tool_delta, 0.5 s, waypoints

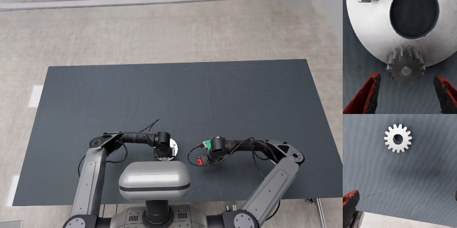R 185 1095 200, -1 100 -8, 97 3 25, 97. L -47 1153 242, 1 99 -10, 100 0 2, 55. Camera 1205, -1 92 40, 100 1 0

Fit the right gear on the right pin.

R546483538497509506500 L501499500500500500501
